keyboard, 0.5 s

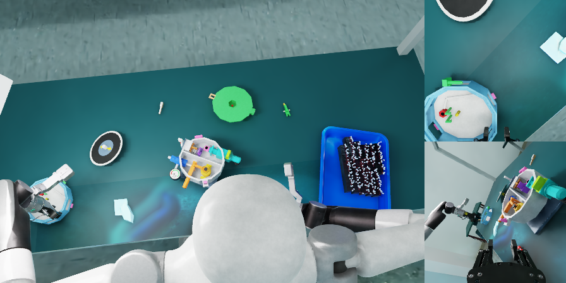R 85 1105 238, -92 15 36, 29 88 38, 34. L -587 1168 183, 0 100 0, 76 0 -65, 29. Camera 1260, -1 93 36, 100 1 0

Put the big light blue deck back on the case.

L> f16 s1
